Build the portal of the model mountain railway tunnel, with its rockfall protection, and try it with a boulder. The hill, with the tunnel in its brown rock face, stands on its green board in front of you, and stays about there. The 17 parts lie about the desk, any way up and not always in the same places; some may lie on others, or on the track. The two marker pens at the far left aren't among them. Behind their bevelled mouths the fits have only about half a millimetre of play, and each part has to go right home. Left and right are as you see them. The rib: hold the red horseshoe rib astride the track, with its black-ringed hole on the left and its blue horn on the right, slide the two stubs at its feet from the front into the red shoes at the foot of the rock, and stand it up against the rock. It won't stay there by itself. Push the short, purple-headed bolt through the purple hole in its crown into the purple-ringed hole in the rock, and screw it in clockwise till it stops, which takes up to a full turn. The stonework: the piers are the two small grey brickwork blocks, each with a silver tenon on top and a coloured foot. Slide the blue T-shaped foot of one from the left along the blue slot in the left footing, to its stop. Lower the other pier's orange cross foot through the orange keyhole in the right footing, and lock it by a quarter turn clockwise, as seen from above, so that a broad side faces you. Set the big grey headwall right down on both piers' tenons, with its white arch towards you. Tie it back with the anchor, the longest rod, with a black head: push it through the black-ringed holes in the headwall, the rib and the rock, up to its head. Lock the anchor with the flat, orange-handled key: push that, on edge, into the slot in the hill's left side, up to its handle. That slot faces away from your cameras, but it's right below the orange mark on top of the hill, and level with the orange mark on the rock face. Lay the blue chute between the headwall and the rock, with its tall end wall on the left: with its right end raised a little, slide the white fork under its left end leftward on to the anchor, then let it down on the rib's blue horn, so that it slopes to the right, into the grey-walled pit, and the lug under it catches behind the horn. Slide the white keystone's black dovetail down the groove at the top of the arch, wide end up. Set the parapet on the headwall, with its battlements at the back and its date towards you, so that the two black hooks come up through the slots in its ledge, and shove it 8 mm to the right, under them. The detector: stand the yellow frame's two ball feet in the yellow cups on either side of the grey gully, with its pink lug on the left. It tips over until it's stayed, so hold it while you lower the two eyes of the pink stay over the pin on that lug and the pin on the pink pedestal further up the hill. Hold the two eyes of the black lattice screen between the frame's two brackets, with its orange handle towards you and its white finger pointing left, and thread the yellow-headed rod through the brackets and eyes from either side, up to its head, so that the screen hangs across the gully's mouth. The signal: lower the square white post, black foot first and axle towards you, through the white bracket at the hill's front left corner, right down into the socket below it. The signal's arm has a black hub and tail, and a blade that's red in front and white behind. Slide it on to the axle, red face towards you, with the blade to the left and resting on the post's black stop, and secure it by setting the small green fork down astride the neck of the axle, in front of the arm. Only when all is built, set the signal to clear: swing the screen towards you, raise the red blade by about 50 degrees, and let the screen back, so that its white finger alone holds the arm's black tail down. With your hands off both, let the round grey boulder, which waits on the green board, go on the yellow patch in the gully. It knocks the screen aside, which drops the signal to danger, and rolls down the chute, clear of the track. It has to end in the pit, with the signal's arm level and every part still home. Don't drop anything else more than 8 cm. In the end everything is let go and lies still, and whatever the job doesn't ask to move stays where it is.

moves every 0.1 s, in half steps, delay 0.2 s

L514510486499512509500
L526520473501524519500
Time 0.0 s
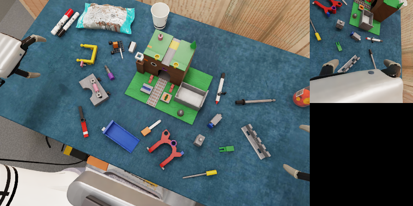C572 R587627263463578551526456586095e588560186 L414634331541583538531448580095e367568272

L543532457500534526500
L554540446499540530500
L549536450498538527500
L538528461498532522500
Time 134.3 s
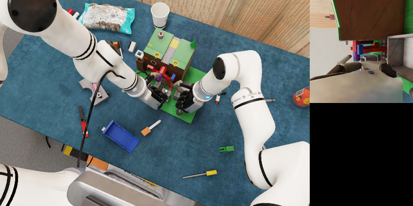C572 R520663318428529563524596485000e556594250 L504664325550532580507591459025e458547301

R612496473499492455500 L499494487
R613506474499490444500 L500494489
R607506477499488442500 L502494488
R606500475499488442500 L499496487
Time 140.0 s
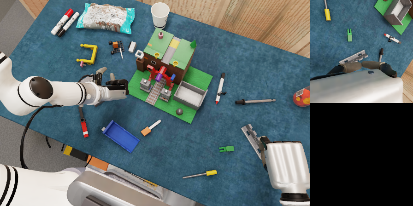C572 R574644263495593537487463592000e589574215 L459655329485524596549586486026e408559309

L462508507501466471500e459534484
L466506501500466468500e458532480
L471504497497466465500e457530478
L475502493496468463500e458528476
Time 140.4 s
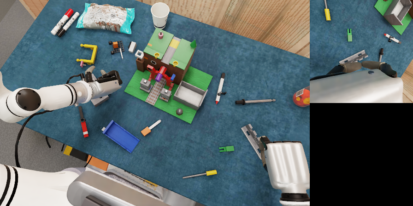C572 R574644263495593537487463592000e589574215 L450657331465530589569573503026e399565306

L480498488496470463500e460528475
L484498483496472463500e461528473
L492494480495474461500e465526471
L496494478494478459500e467524470
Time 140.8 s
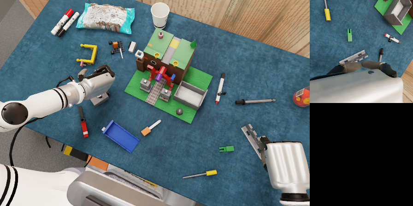C572 R574644263495593537487463592000e589574215 L445656329455544578584552519026e391570301

L499490477494480459500e469520471
L501488476494482464500e472520473
L506486476492484464500e474518472
L508486477493484466500e476516473
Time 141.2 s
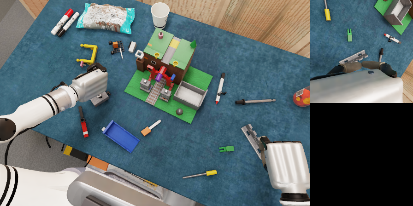C572 R574644263495593537487463592000e589574215 L444654325459561568591527531026e384575295

L509486479494488470500e481516475
L509486479493490473500e485512478
L506488483495492476500e486510482
L507490484496494480500e490510485
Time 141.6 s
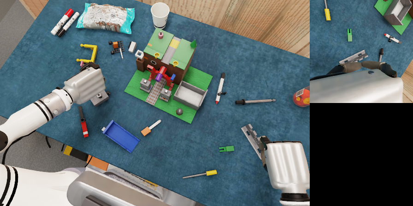C572 R574644263495593537487463592000e589574215 L446651321467573561591508540026e380577290

L506492489497496488500e494508490
L505496491497498493500e498506494
L505500496e499504498
hold
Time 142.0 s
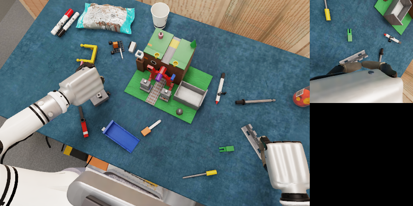C572 R574644263495593537487463592000e589574215 L446650319473577558590500543026e378578288

hold
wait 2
L501518497500500500495
L499532498502500499495
L499532498
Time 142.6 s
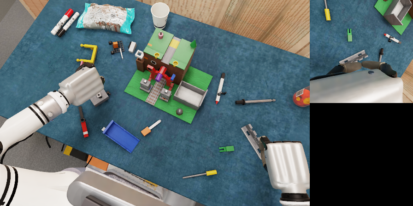C572 R574644263495593537487463592000e589574215 L446651319473577558590500543026e378579287

L501518497
L501514497
L501518497
L501518497
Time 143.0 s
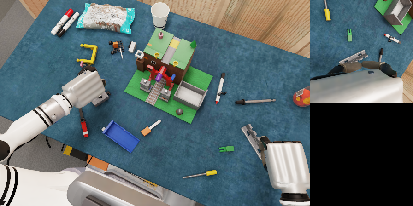C572 R574644263495593537487463592000e589574215 L446655319473577558590499543026e379583286

L503516497
L502514499
L501514497
L501514497
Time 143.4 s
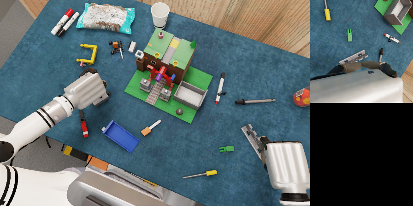C572 R574644263495593537487463592000e589574215 L446659319473577558590499543026e379585286

L501510497
L502504499
hold
hold
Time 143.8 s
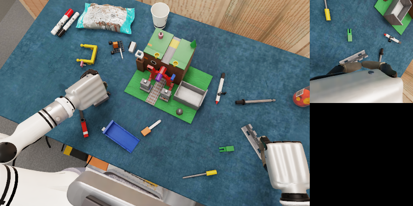C572 R574644263495593537487463592000e589574215 L446660319473577558590499543026e380587285

L500528500
L501554502
L501566504
L501562504
L500546504
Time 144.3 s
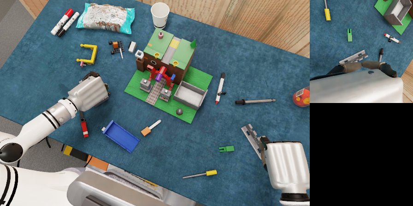C572 R574644263495593537487463592000e589574215 L446669320473577558590499543026e382591284

L499534507
L496528510
L499518509
L501514508
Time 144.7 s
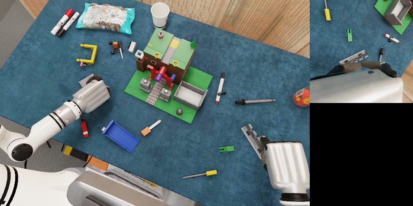C572 R574644263495593537487463592000e589574215 L445678321473577558590499543026e384596283

L500514511
L498512512
L500506506
L500506504
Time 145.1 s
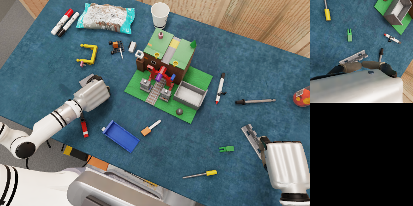C572 R574644263495593537487463592000e589574215 L444680323473577558590499543026e385598283

L500508506
L499510509
L501510508
L500508506
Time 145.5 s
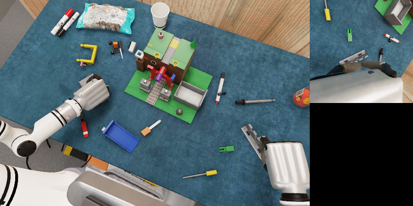C572 R574644263495593537487463592000e589574215 L443682325473577558590499543026e386598284

hold
hold
hold
hold
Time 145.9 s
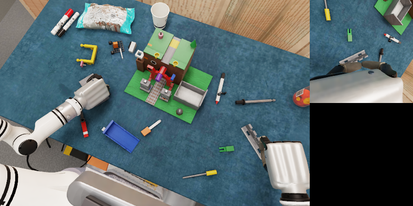C572 R574644263495593537487463592000e589574215 L443683325473577558590499543026e387599284

L502500499498500501475
L502500499498500501475
L500498500500500500492
L496498501500500500492
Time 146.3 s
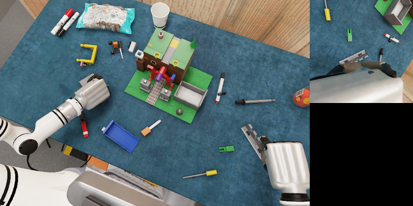C572 R574644263495593537487463592000e589574215 L444683325473577557590499543013e387599284

L496498501500500500492
hold
hold
hold
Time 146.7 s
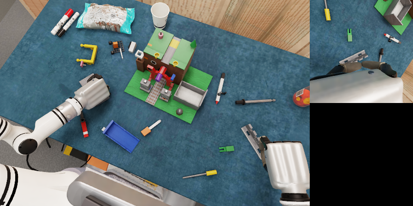C572 R574644263495593537487463592000e589574215 L443683325473577558590499543013e386598284

hold
L500478500
L502458499
L473456502501494502492
L445460503501486502492
L451476500501488502492
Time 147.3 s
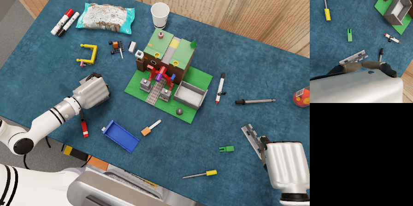C572 R574644263495593537487463592000e589574215 L443677325473577557590499543013e384594285

L448492495498490501492
L436502491498488501492
L423502492501484502492
L448500493501488502492
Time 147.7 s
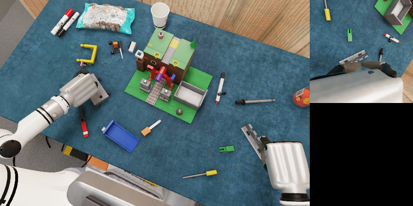C572 R574644263495593537487463592000e589574215 L431674324468578554586500551013e379590282

L451508490501490502492
L445516487500490500492
L445520487500490500492
L461514490502492499492
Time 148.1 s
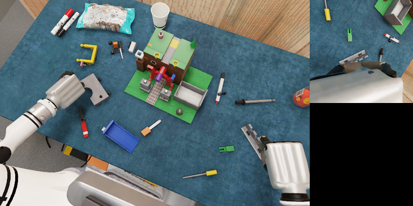C572 R574644263495593537487463592000e589574215 L419675322462577551581501559013e376590278

L475510493
L484514491500496500492
L487516494
L489516494
